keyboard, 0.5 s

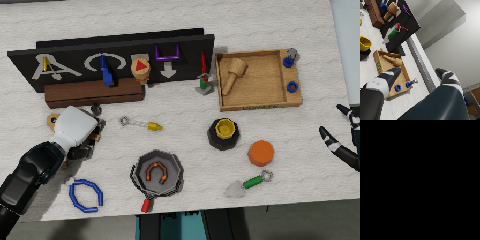R 326 973 314, -68 14 72, 37 -78 50, 56, tips -5 54 202, 1 123 199, -12 80 139, -35 88 135, -57 99 133. L -224 1211 334, 21 98 -7, 35 -1 94, 15, tips -15 90 186, -7 158 172, 5 111 123, 28 117 119, 51 127 115. Camera 1231, 0 95 30, 100 0 0

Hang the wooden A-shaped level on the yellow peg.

R> z5 L> a4 r61 s32 i23 e8 j11 x15
